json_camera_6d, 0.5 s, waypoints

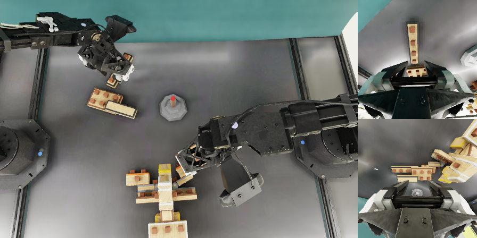R 68 87 576, 0 30 95, -87 47 -15, 60. L -209 -138 730, -4 30 95, 90 42 -10, 50. Camera 704, 1 -29 -96
{"right": {"position": [0.068, 0.087, 0.576], "rotation": [0.492, 0.830, -0.263, -0.871, 0.470, -0.145], "gripper": 0.060}, "left": {"position": [-0.209, -0.138, 0.730], "rotation": [0.430, -0.855, 0.290, 0.902, 0.420, -0.098], "gripper": 0.050}}

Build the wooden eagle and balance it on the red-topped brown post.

{"right": {"position": [0.067, 0.087, 0.576], "rotation": [0.492, 0.830, -0.263, -0.871, 0.469, -0.146], "gripper": 0.061}, "left": {"position": [-0.213, -0.146, 0.748], "rotation": [0.422, -0.864, 0.274, 0.907, 0.407, -0.111], "gripper": 0.050}}
